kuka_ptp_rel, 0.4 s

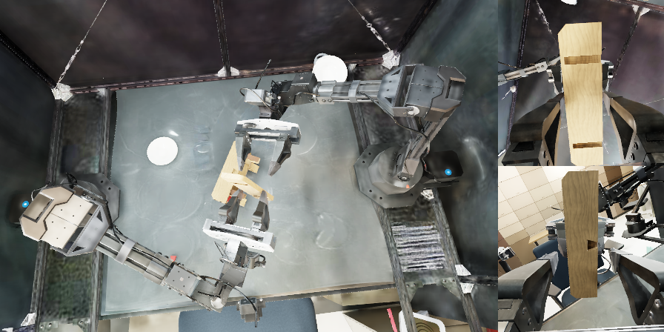R joints -27 12 20 95 98 -100, -26 -47 308, -90 40 16, 32 88 -35, 62. L joints -33 32 -20 79 98 59, -77 -34 295, 91 -39 -15, 33 88 -34, 45. Camera -222 -22 923, 31 -2 -95, -10 -99 -2

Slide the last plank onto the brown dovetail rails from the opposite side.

R: PTP_REL {A1 2.95, A2 -0.83, A3 -0.06, A4 1.47, A5 -3.00, A6 0.43}
L: PTP_REL {A1 -0.01, A2 0.19, A3 -0.11, A4 0.04, A5 0.07, A6 -0.07}
L: GRIP(0.0)
